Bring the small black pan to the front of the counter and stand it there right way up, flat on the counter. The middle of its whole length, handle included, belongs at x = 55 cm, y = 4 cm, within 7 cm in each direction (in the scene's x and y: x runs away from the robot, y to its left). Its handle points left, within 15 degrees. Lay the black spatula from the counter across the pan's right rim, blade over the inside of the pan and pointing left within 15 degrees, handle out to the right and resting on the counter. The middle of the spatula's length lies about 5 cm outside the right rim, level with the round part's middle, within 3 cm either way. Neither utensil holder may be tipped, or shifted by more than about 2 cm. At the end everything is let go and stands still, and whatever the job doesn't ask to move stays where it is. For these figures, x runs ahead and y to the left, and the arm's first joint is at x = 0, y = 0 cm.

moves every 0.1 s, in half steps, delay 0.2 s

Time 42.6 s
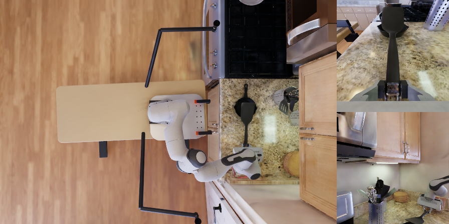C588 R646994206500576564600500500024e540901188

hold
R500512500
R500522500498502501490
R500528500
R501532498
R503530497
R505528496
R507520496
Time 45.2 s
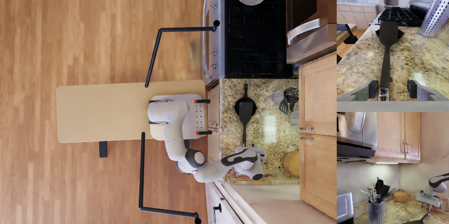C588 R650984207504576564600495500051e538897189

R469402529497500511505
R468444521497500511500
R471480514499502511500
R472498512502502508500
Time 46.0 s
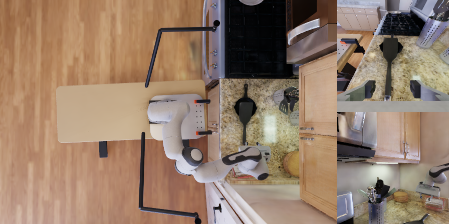C588 R648964211502578563600497501059e535884191

R484496509502504508500
R484496509502504506500
R484496509502502506500
R484496509502502506500
R484496511502502506500
R484496511502502506500
R484496509502502506500
R484496509502502506500
R484496509502502506500
R484496509502502506500
R484496509502502506500
R486496508502502506500
R489496505500502506500
R492496502
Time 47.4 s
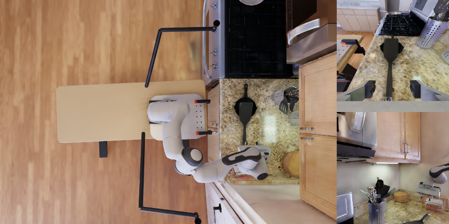C588 R647964212501577564600498501059e534883191

R494498500
R496498499
R496500499
hold
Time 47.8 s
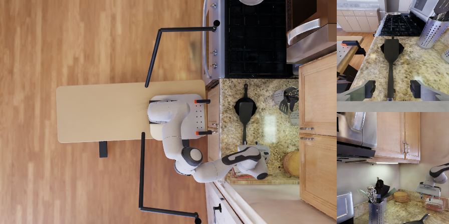C588 R647964212501577564600499500059e534883191

hold
hold
hold
hold
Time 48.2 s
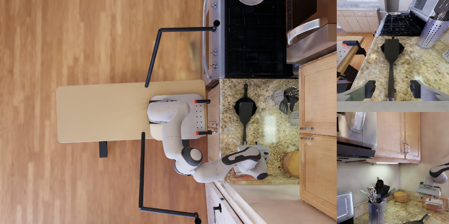C588 R647964212501577564600499500059e534882191

done
